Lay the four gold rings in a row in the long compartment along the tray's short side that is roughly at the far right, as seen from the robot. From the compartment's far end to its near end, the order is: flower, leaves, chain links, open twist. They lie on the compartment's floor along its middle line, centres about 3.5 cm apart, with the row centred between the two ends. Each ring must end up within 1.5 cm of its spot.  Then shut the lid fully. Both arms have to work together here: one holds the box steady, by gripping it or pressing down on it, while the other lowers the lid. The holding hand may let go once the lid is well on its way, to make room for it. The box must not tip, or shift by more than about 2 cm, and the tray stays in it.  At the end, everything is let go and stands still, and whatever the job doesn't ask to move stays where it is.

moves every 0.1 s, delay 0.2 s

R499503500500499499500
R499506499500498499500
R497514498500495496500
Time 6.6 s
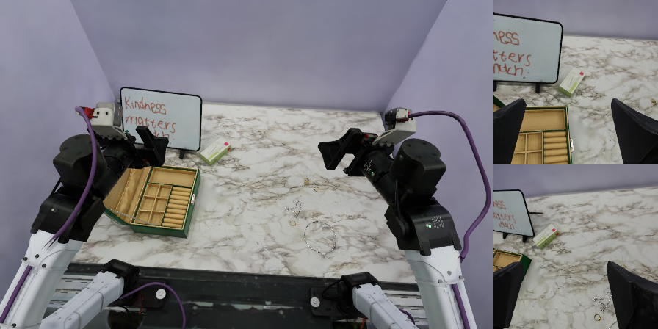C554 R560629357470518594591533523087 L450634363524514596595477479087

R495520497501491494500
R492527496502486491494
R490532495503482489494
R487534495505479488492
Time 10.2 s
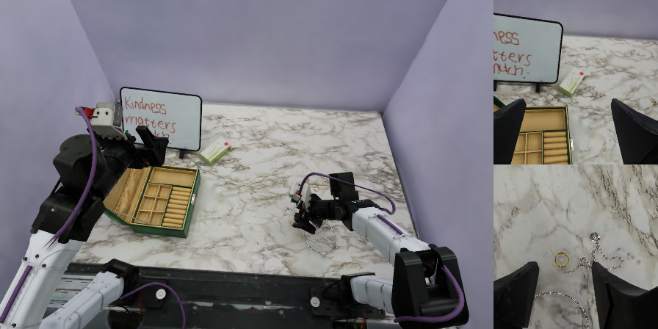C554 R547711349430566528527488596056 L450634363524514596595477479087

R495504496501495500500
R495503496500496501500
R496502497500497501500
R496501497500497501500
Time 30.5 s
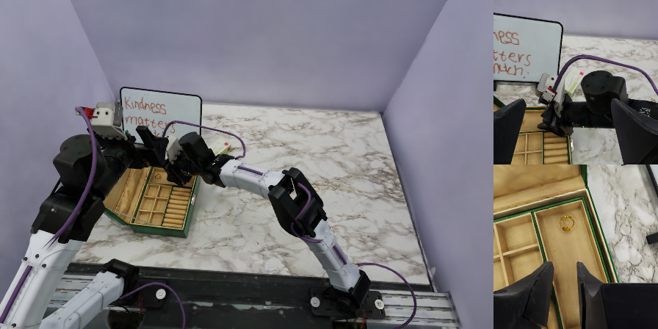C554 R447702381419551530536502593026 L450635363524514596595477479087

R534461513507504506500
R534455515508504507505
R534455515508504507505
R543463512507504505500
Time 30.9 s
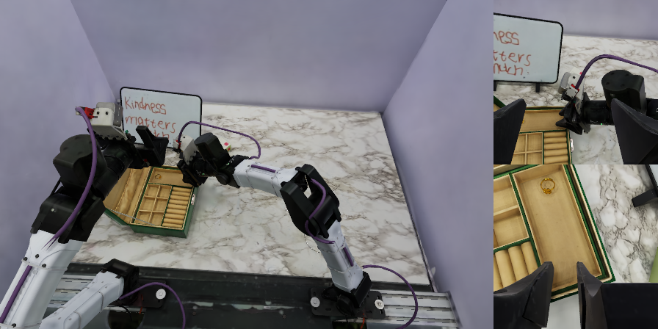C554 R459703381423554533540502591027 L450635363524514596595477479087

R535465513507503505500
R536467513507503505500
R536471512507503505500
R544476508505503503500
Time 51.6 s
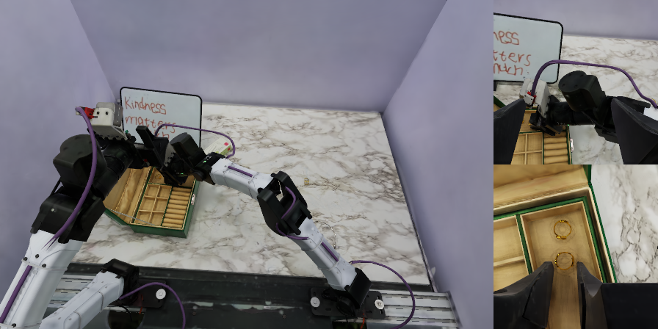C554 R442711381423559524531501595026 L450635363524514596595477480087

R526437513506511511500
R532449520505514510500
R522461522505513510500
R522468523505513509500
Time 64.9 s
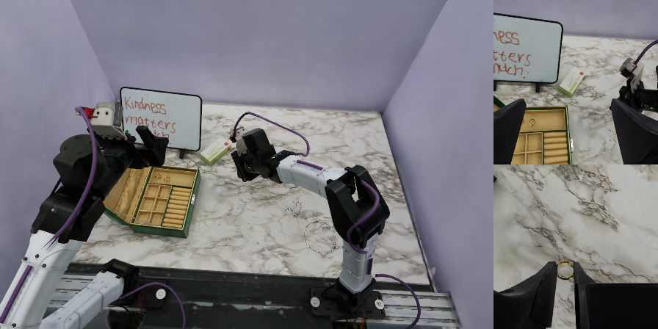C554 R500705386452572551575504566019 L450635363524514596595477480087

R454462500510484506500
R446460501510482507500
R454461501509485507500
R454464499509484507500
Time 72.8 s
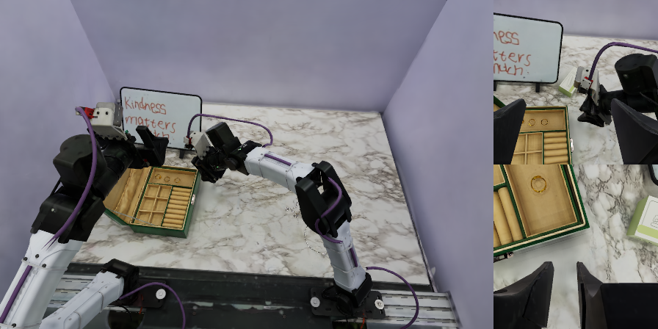C554 R474703382434570527538500592026 L450635363524514596595477480087

R519468516507506508500
R519468519507506508500
R521471518507506508500
R530477516506507507500
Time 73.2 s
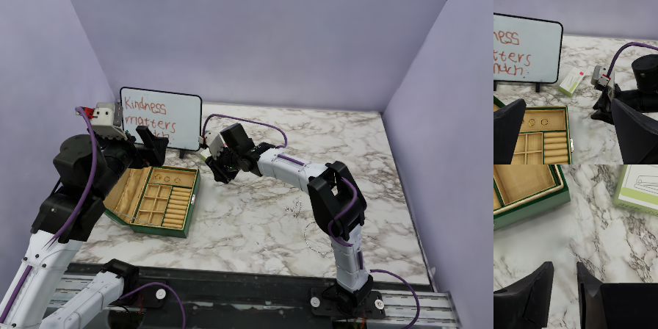C554 R486703382437571531545500589026 L450635363524514596595477480087

R520475514506506507500
R520474517507506507504
R520474518508506507500
R529479516507507506500
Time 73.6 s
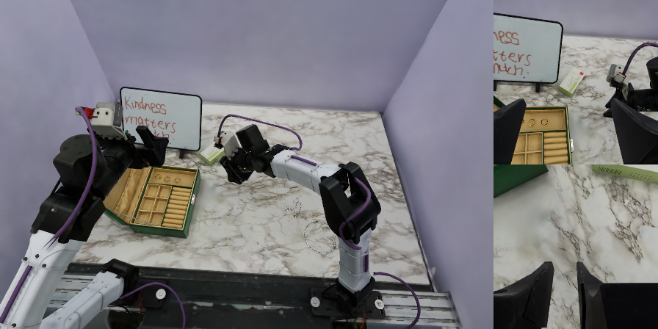C554 R497705383441573535551501586026 L450635363524514596595477480087

R519477515507505506500
R521476519508506506500
R522477519508505506500
R531481518507506505500
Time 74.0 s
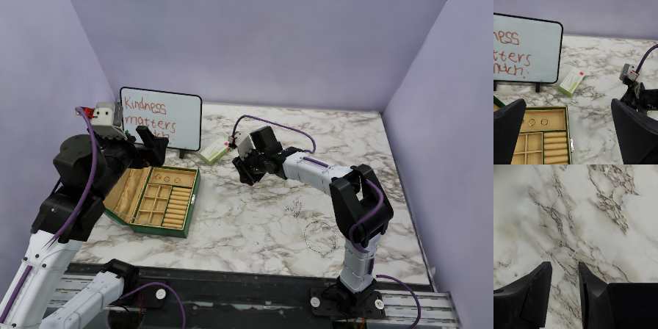C554 R508706384444574538558502582029 L450635363524514596595477480087

R521479517507504505500
R522479519508504505500
R522480517508503504500
R529484515507504504500
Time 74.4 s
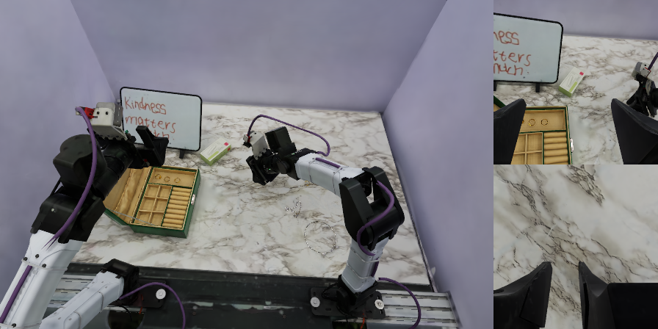C554 R519708386449575542564502576029 L450635363524514596595477480087

R520481515508503504500
R522481518508503504500
R522482517508503504500
R530485517508503503500
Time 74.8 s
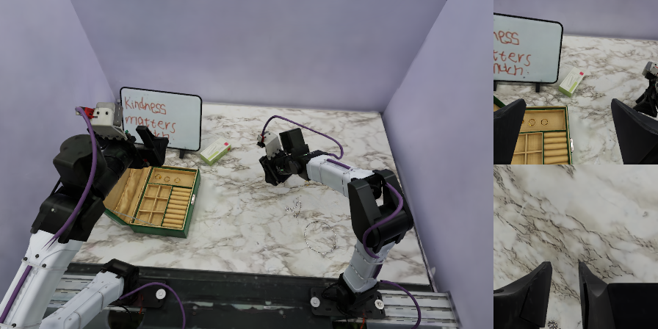C554 R530710386453577544570501572029 L450635363524514596595477480087

R521483516508502504500
R522483518508502504500
R522484518508502503500
R524485517507502503500
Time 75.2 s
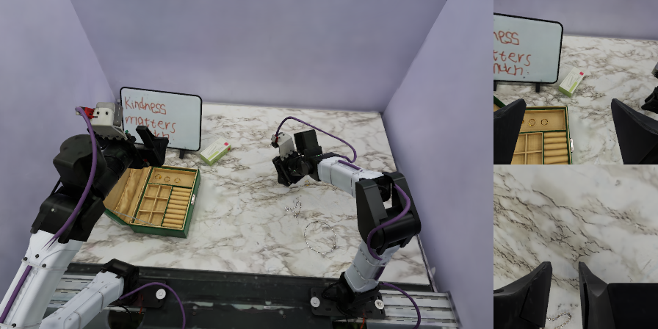C554 R541712387459578547575500566029 L450635363524514596595477480087

R529489517507503503505
R527491518507503503505
R519492515507502503500
R513491516508500503500
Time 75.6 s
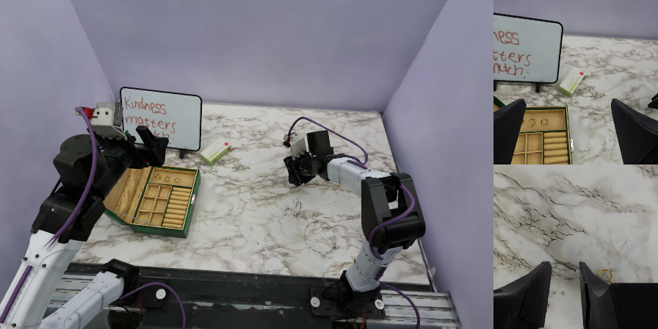C554 R552714387463580548579500561034 L450635363524514596595477480087

R508491517509499503500
R507492517509499503500
R505491517508499503500
R502491517508498503500
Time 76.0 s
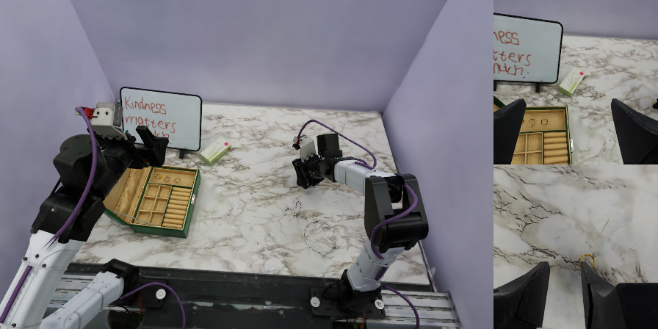C554 R559717387466580549582499557034 L450635363524514596595477480087

R501491518508498503500
R501493517507498503500
R501495515506498503500
R499495515506498503500
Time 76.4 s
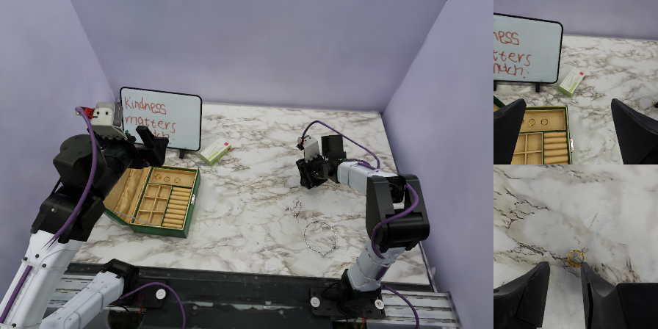C554 R561717388468580551583498556034 L450635363524514596595477480087

R498496514505498503500
R498497514505498503500
R497497513505498503500
R496496513505497503500
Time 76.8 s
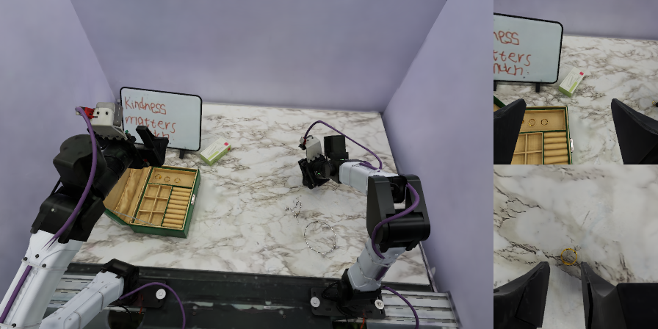C554 R563718388468580552583497555034 L450635363524514596595477480087

R495495513505497503500
R494494513506497503500
R494494513505497504500
R494493514506497504500
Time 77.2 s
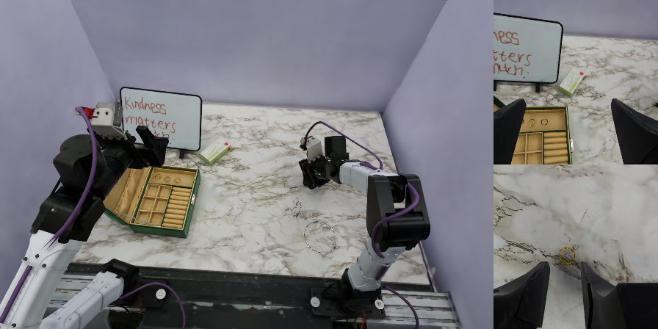C554 R563718388469580552583497555034 L450635363524514596595477480087

R495494512505497503500
R496493510504498502500
R497493508503499501500
R498494506
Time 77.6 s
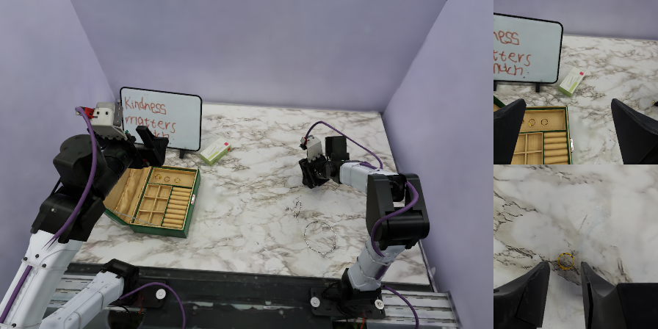C554 R563718390466577553582498557034 L450635363524514596595477480087

R499495506
R499495505
R500496504
R500498502
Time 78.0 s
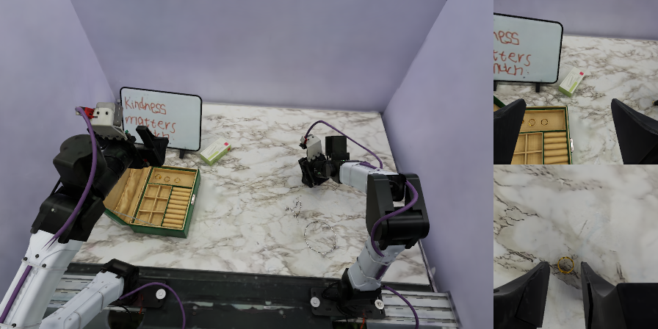C554 R562717391465576554582497557034 L450635363524514596595477480087

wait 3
R500504497499500500500
R501508495497500500500
R501512494496500500500
R501515492495500499500
R501514492496500499500
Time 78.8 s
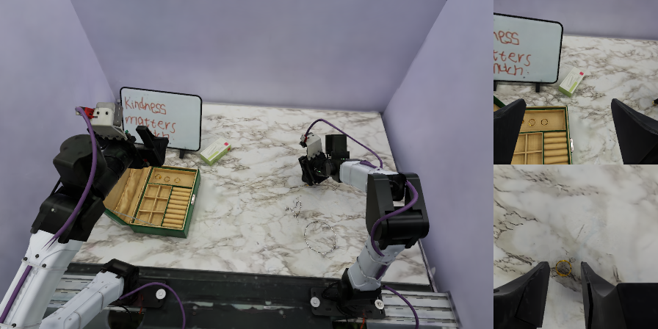C554 R562717392465576554582497557034 L450635363524514596595477480087

R502512493496500500500
R502512493496500500500
R502513492496500500500
R502513492496500500500
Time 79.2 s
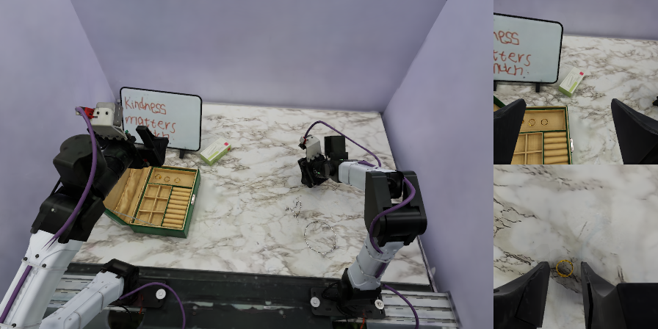C554 R562720391465578552582499557034 L450635363524514596595477480087

R501511493496500500500
R501509493497500500500
R501507494
R501505494
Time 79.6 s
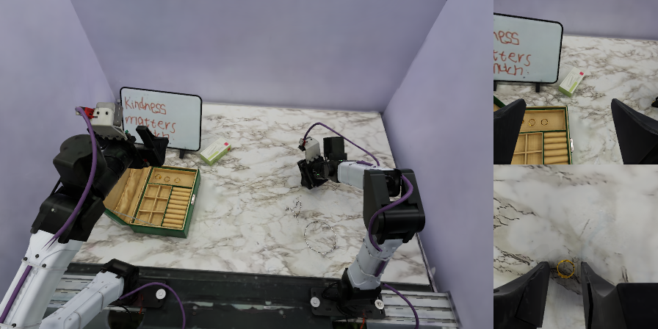C554 R562722390465579550582500557034 L450635363524514596595477480087

R501505494
R501505494
R501505494
R501505494
R501505494
R501505494
R501505494
R501505494
R501505494
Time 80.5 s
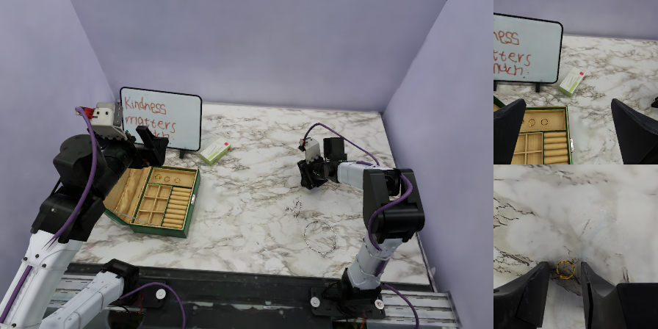C554 R562722391465579551582500557034 L450635363524514596595477480087

R501505494
R501505493497500499494
R501505494497500499494
R501505494497500499488
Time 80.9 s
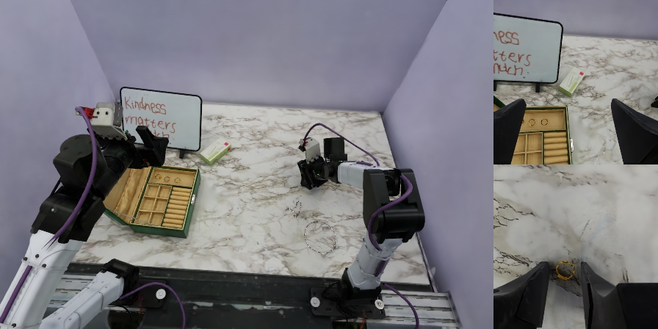C554 R562722391465578551582500557031 L450635363524514596595477480087

R501505493497500499488
R501505493497500499488
R501504494497501499488
R501504493497501499489
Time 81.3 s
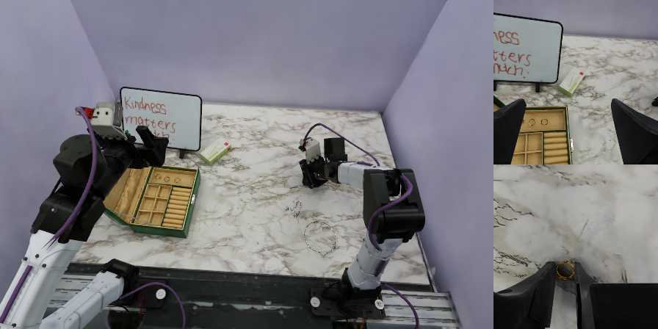C554 R562722391465578551582500557019 L450635363524514596595477480087

R501504494497501499494
R502504494497501499494
R502500495498501499494
R502496497500501499504
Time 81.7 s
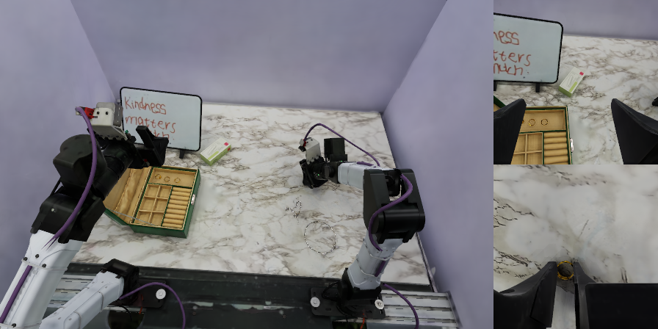C554 R562722391465578551582499557019 L450635363524514596595477480087

R501483500504501500500
R501470504507501500500
R491456508511499501500
R480443515516497502500
R465442520518494503500
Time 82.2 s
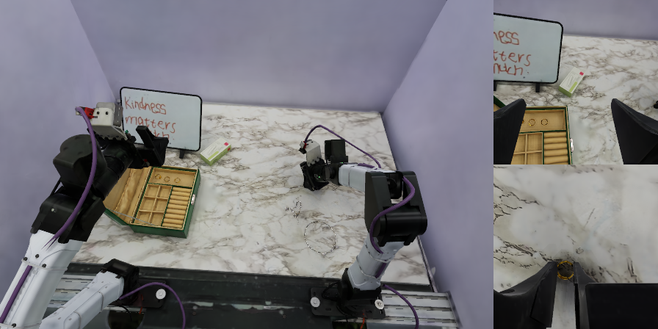C554 R563722386465581548582501557019 L450635363524514596595477480087

R453447520517491504500
R448456518514491504500
R460461521513494504500
R459458525514495504500
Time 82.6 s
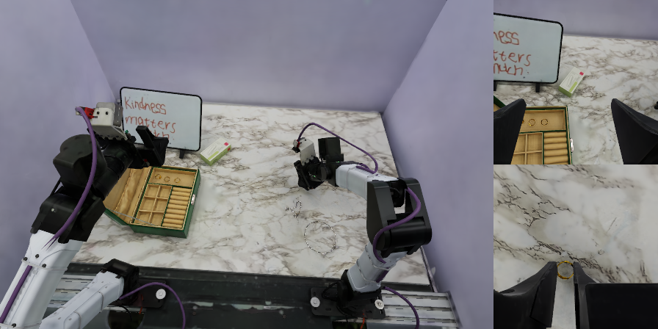C554 R553716384461579547577499564019 L450635363524514596595477480087

R456456527514495505500
R448455526514493506500
R455458526513494506500
R456462524512494506500
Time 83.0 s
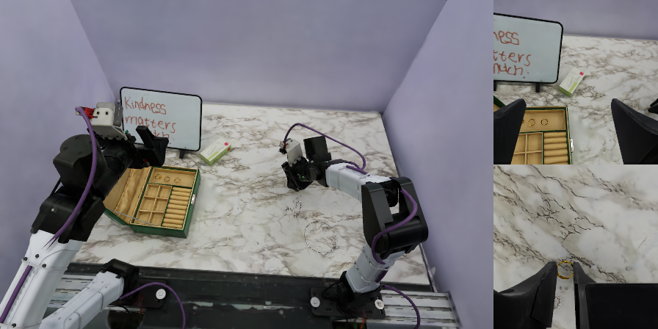C554 R543713383457578545572499570019 L450635363524514596595477480087

R454465522511495506500
R446464521511493506500
R452464522511494506500
R452463522511494507500
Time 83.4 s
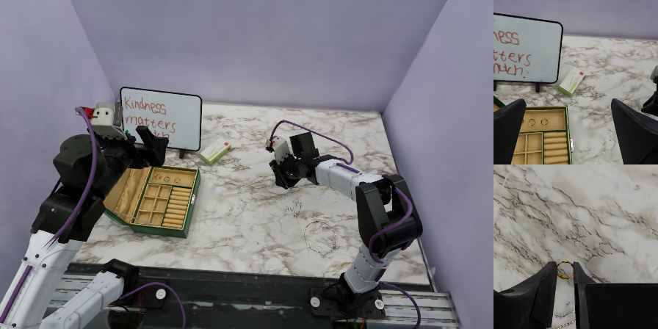C554 R532711382454578542566499575019 L450635363524514596595477480087

R452462521511494507500
R444461519511493507500
R450463519511494508500
R449463518510494508500
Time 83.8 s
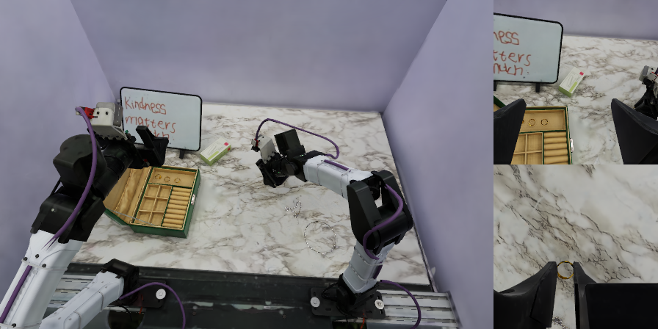C554 R522709382451578538560499580019 L450635363524514596595477480087

R450463518510494508500
R441461518510493508500
R448463516510494509500
R448463514510494509500
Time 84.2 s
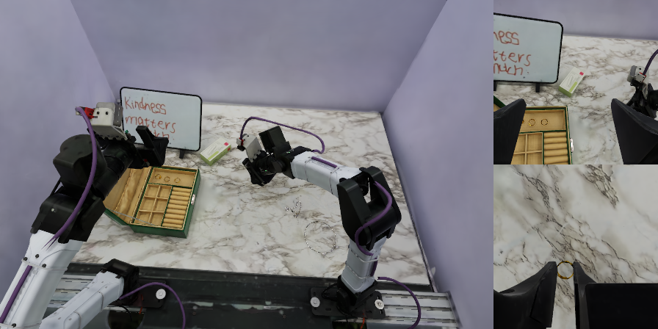C554 R511707381447578534554500584019 L450635363524514596595477480087

R448463514509494509500
R440460514509492509500
R446462514509493509500
R447463511508493509500
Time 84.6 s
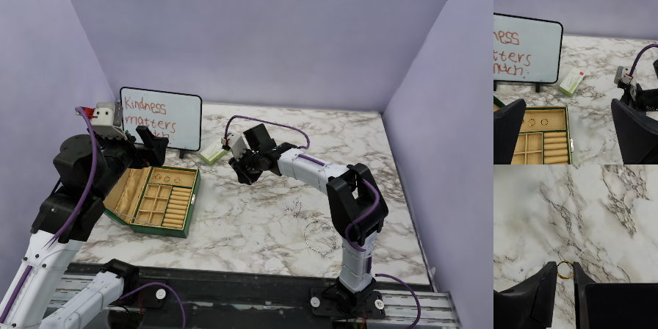C554 R500705381445578530548500588019 L450635363524514596595477480087

R447463510508493509500
R439461510508491510500
R447463509508492510500
R446466506507491510500
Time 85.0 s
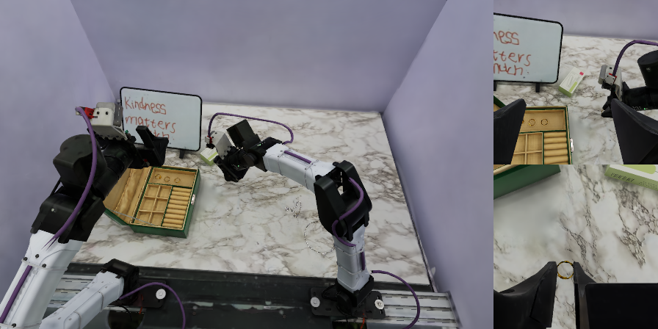C554 R488703381443578526542500591019 L450635363524514596595477480087

R446469505506491510500
R437469507507490511500
R446470505507491511500
R445473501506490511500
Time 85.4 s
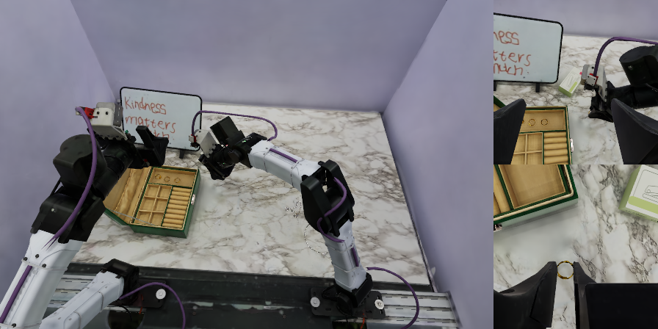C554 R477702381441577523536500593019 L450635363524514596595477480087

R445475501506489511500
R445473506507489512500
R450482504507490511500
R458491501506491510500
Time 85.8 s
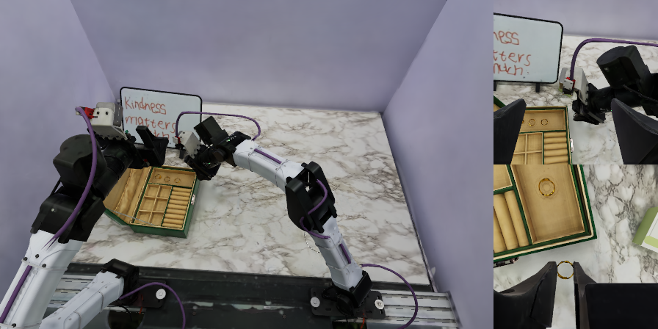C554 R466704381438577518530501596019 L450635363524514596595477480087

R466489503506493510500
R471484506507495511500
R473482506507495511500
R474482505507496511500
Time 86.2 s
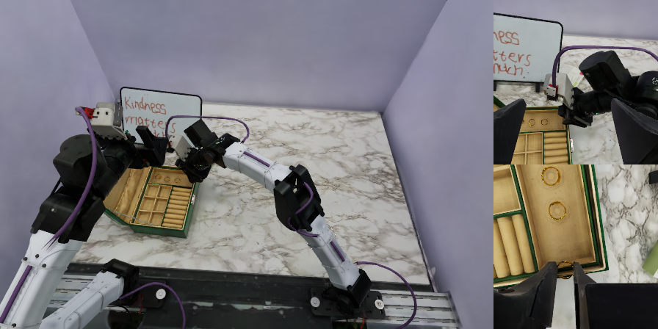C554 R462708380438577515526502597019 L450635363524514596595477480087

R474482505507496511500
R474482505507496511500
R474482505507496511500
R475482505507496511500
R477482505507496510500
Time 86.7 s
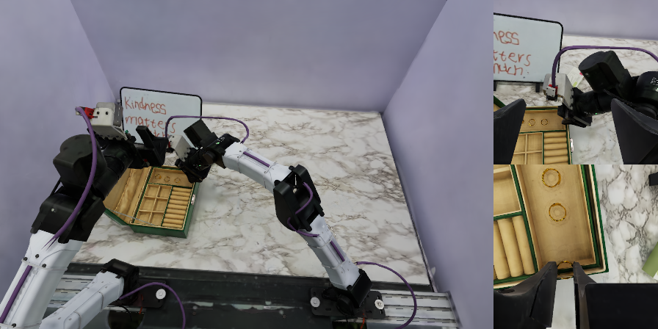C554 R461708380438577515525502597019 L450635363524514596595477480087

R481482506506497509500
R487486508505498507500
R493491509503500505500
R497500508501501502500
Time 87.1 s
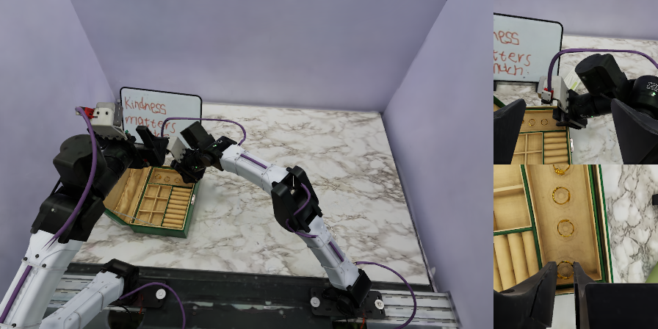C554 R456707380433573515521500598019 L450635363524514596595477480087

R500506506
R501508506500501499500
R501504506
R502503505
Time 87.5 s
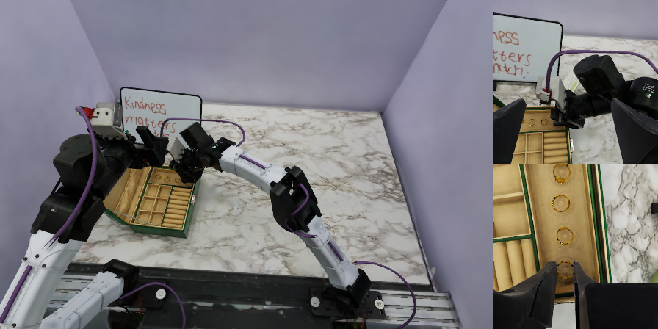C554 R455709380432572514521500598019 L450635363524514596595477480087

R502502505500501499500
R502501505
R502502505
R502502505500502499500
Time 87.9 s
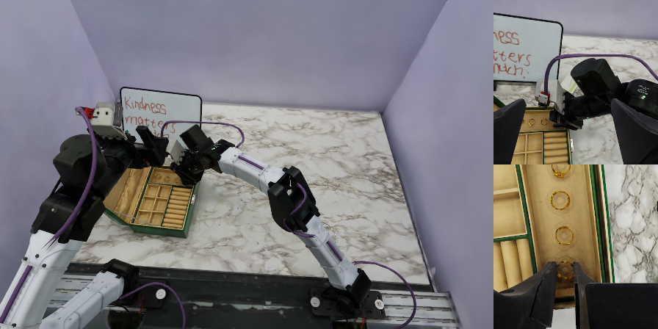C554 R455712380433573514521501598019 L450635363524514596595477480087

R502501505
R502501505
R502501505
R502500505
R502501505
R502500505
R502500505
R502500505
R502500505
R502501505
R503501504
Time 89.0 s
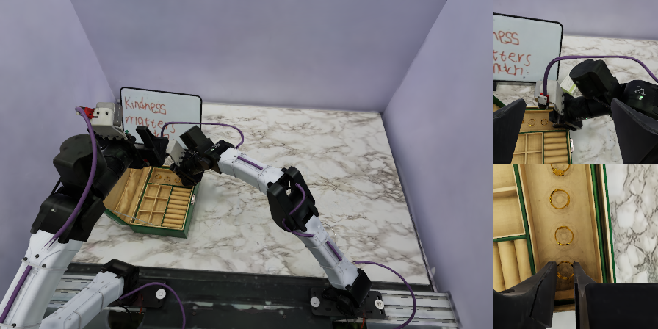C554 R455712380433573513521501598019 L450635363524514596595477480087

R503500503
R502501502
R502500501
R502500501
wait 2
R501500500499500500514 L496501499499499501500
R501500500499500500507 L492502497498498501500
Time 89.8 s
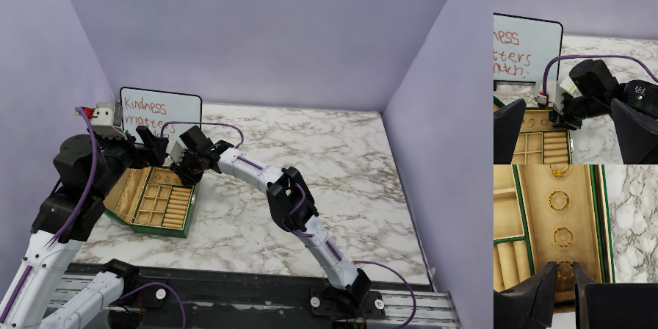C554 R455712380433573514521501598019 L450635363524514596595477480087

R500496500500500500505 L482504492494496503500
R500492499 L472506488491495505500
R499481499501499503500 L464506483488494506500
R498469499503499505500 L462508479487495508500
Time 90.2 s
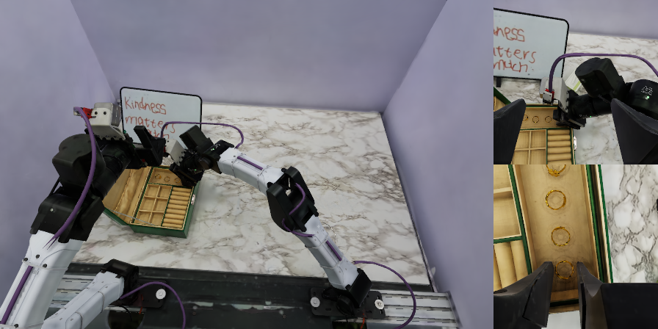C554 R455713381434574515522500598026 L445636363518518597596478486087

R498469500503499505500 L476510482488498506500
R500456504504497508494 L480515480486500506500
R502443508505496512494 L479518479485500506500
R502441508505496512495 L480514483487500506500
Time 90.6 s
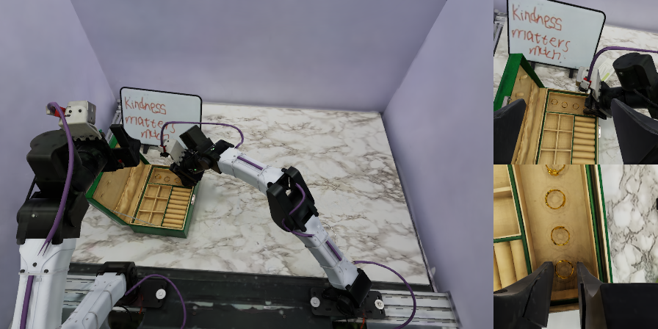C554 R455712381434574515522500598024 L433637359508527596598482497087

R507445515503491516489 L479515481488499505500
R511456519502487518494 L483516479487501504500
R511475517502486517490 L480518475487499501500
R510489513503487515493 L478518473488497498500
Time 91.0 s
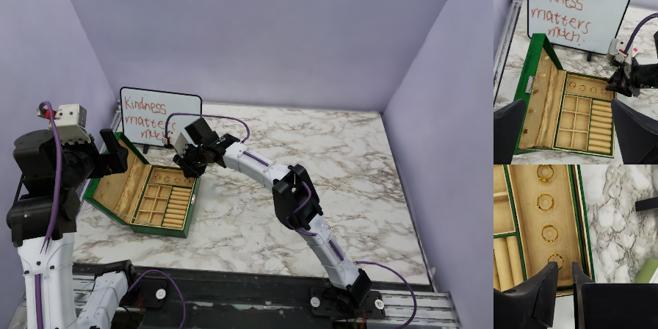C554 R459705387427567514520501598011 L422641354498539592599488508087

R501491502505489512495 L484520472489498495500
R493485496506490511496 L488522471489499493500
R493485494506493508500 L492524472489500493500
R495485493504494506500 L494526474490500492500
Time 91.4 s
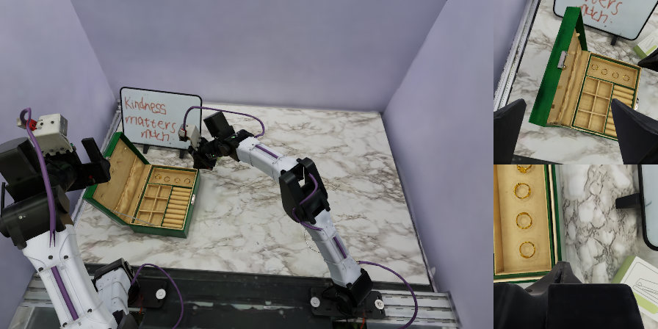C554 R463707392422561511516502599000 L412646347489548587597487520087

R495482492503494506500 L498528478493501492500
R496480491502494505500 L500530480496500491500
R496479491502494505504 L503535484498500490500
R496480491502495505500 L505534486500501490500
